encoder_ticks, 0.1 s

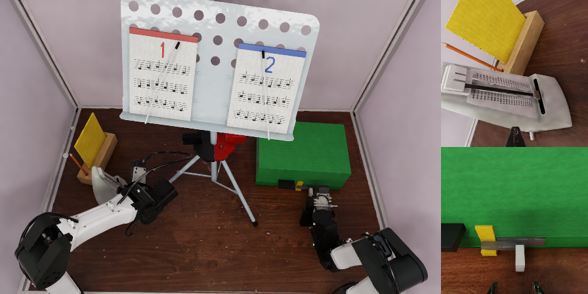R joints 23 92 11 54 23 12, 333 -331 46, 91 -3 -41, -4 -100 -1, 29. L joints -45 98 68 -57 -61 -40, 322 292 146, 62 61 -49, 21 -74 -64, 0. Camera -123 -12 1113, 53 0 -85, 1 -100 1
2313,3092,2178,2665,2305,2181,29,1541,3163,2819,1399,1357,1593,0

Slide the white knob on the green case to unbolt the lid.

2308,3095,2173,2679,2313,2175,30,1541,3163,2819,1399,1357,1593,0
